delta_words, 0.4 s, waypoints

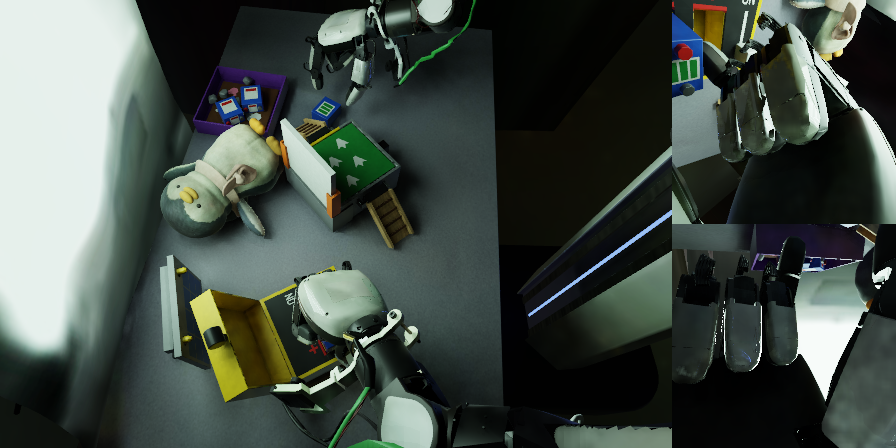R 0 628 613, -44 62 -65, 83 0 -56, 55, tips 40 112 71, 44 32 77, 24 75 5, 38 73 -10, 51 70 -25. L 1 596 134, 23 97 13, -42 -3 91, 25, tips 35 -94 74, 37 -43 77, 22 -73 12, 37 -72 -1, 51 -71 -14. Camera 678, 0 89 46, 100 0 0

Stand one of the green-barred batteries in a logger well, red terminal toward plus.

R right 0 tipaway 0 open 6t500499500i500500500l500500500 L right 2 down 8 away 1 tipright 1 close 25
